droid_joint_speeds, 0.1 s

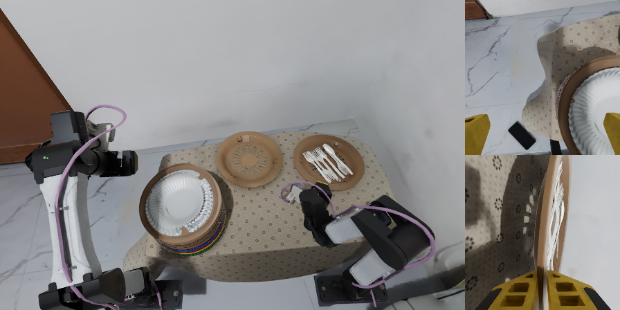R joints 30 94 16 45 50 -67, 321 -270 61, 85 -39 -35, 34 -10 94, 6. L joints 14 77 99 -82 5 11, 278 362 317, 50 2 -87, 2 -100 -1, 94. Camera -118 43 943, 55 0 -83, -3 -100 -1

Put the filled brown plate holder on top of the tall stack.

[0.00, 0.09, 0.02, 0.02, 0.02, -0.01, 1.00, 0.00, 0.00, 0.00, 0.00, 0.00, 0.00, 0.00]
